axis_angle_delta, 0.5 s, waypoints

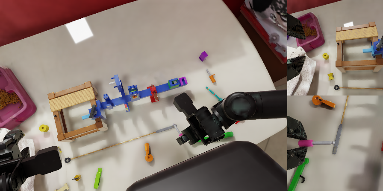R 153 -133 91, -6 14 -99, 22 -96 -15, 15. L 301 357 303, 44 12 -89, -90 12 -43, 38. Camera 168 29 942, 23 -8 -97, -33 -94 0

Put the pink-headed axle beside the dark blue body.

right position: 6.1 -8.5 -1.9; rotation: -0.61 -0.09 -0.79 12.2; gripper: 0.0
left position: -1.0 -0.4 -3.3; rotation: -0.29 -0.11 0.95 18.7; gripper: 3.9
